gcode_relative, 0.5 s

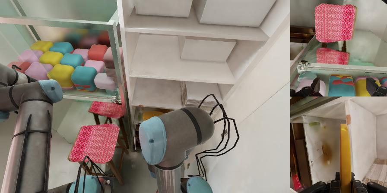R 385 -94 82, 79 -22 -57, 55 -15 82, 19. L 379 471 402, 44 -1 -90, 2 100 0, 87. Camera -52 6 917, 64 -1 -77, 1 -100 2

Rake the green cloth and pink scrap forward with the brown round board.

T1 G91 G1 X68.9 Y-14.9 Z-113.4 A-2.9 B-10.5 C3.4 S0.0
